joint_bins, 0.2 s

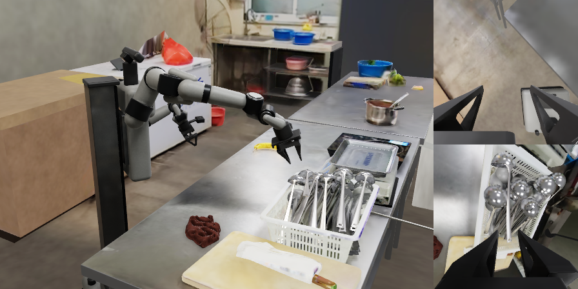R joints -61 96 -58 -80 15 8 -53, 412 -634 251, 36 -19 -91, 73 -56 40, 37. L joints 17 34 17 -140 46 89 19, 434 301 22, 45 11 -88, -9 -98 -16, 89. Torso joints 570. Base. Camera -489 -1807 836, 43 84 -34, 89 -45 0

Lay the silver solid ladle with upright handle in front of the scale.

140 121 128 144 128 112 142 105 128 128 128 128 128 128 128 252 128 128 128 128
